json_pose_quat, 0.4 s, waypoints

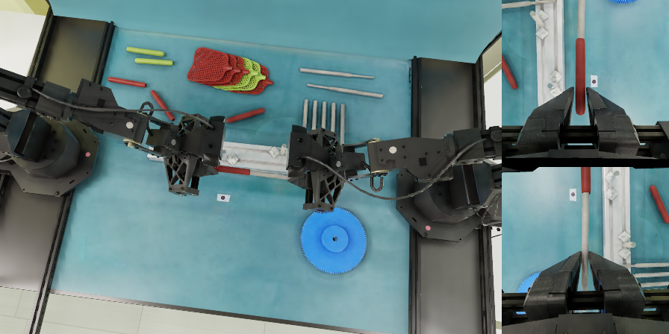R -31 -102 166, 2 54 -84, 100 1 2, 8. L -27 60 161, 0 -55 -83, -100 1 -1, 12. Camera -239 -27 897, 29 2 -96, 11 -99 1
{"right": {"position": [-0.031, -0.102, 0.166], "rotation": [0.192, -0.673, -0.683, -0.207], "gripper": 0.008}, "left": {"position": [-0.027, 0.060, 0.161], "rotation": [0.201, 0.675, -0.680, 0.206], "gripper": 0.012}}

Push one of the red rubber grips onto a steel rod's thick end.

{"right": {"position": [-0.029, -0.101, 0.165], "rotation": [0.200, -0.678, -0.679, -0.198], "gripper": 0.000}, "left": {"position": [-0.027, 0.062, 0.162], "rotation": [0.206, 0.675, -0.679, 0.203], "gripper": 0.000}}
